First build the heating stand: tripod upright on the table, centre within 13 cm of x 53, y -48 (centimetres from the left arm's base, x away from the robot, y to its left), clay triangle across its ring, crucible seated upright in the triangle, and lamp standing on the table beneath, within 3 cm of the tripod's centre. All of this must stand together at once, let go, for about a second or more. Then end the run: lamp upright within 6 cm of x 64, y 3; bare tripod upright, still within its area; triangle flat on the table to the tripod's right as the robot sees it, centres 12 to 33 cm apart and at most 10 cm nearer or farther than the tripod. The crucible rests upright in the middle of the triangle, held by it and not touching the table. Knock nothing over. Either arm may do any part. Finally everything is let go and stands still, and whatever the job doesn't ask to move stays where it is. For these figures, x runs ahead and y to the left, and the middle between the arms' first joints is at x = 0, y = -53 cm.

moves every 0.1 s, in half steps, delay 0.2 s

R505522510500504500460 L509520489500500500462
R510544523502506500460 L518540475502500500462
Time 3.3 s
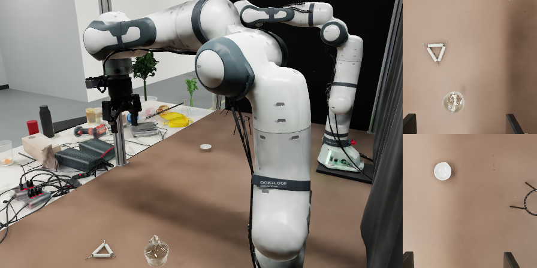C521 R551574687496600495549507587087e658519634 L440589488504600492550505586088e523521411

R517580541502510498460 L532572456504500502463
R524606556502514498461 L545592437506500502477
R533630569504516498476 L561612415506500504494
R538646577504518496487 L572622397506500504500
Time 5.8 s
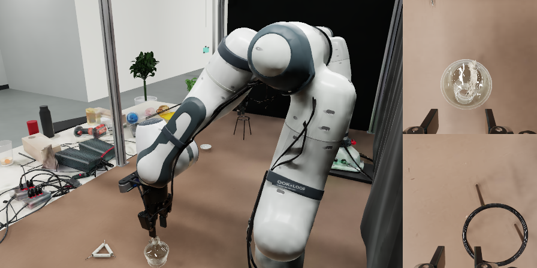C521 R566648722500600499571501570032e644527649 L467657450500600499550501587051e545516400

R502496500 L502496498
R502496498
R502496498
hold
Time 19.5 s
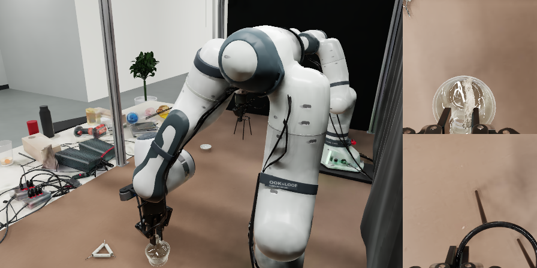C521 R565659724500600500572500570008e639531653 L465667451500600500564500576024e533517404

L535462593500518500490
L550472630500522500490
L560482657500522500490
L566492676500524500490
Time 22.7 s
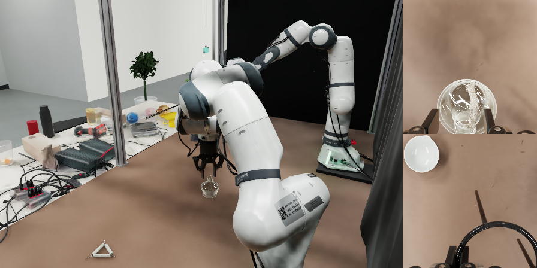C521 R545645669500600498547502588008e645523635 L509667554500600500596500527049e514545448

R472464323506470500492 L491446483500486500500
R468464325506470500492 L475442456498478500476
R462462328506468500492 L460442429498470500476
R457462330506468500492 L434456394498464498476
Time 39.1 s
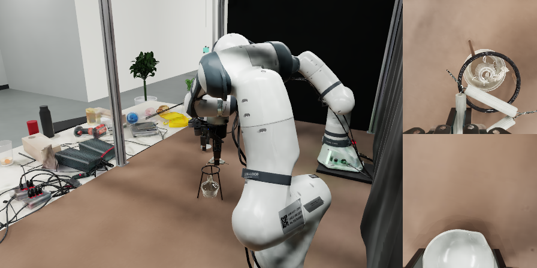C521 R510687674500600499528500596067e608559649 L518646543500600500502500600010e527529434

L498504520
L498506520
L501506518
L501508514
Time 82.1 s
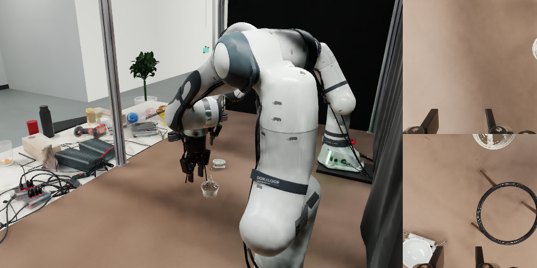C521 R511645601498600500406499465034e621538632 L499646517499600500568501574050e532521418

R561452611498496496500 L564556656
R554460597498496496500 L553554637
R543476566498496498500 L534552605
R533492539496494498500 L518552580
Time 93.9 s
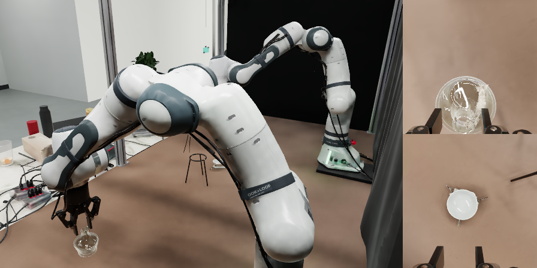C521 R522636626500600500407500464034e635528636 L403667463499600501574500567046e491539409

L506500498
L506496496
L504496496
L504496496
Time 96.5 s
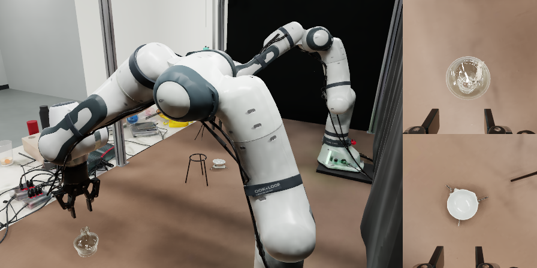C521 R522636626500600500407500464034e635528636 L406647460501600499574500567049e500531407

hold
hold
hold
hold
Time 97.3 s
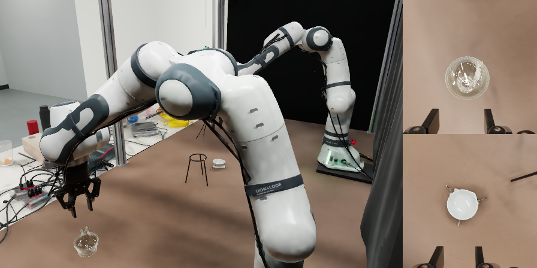C521 R522636626500600500407500464034e635528636 L406647460500600499574500567049e501530406

hold
hold
hold
hold
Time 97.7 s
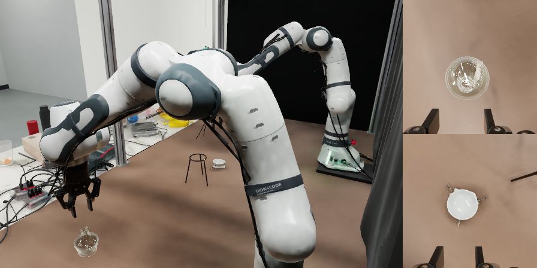C521 R522636626500600500407500464034e635528636 L406647460500600499574500567049e501530406

hold
hold
hold
hold
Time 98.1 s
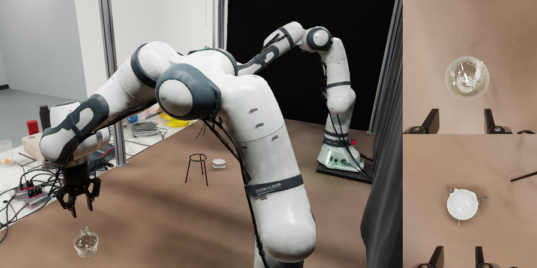C521 R522636626500600500407500464034e635528636 L406647460500600499574500567049e501530406

done
